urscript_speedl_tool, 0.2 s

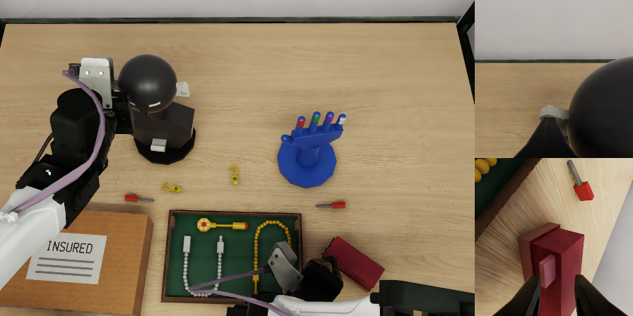R 170 810 138, 50 59 64, 36 -81 46, 26. L -217 648 419, 0 37 93, 100 0 0, 0. Camera 871, 1 92 40, 100 -1 0

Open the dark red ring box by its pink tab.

speedl(in_tool([0.003, 0.001, -0.001, 0.00, -0.01, -0.01]), a=5) # right
rq_move(184) # right
speedl(in_tool([-0.001, 0.000, 0.002, 0.00, 0.00, 0.00]), a=5) # left
rq_move(255) # left
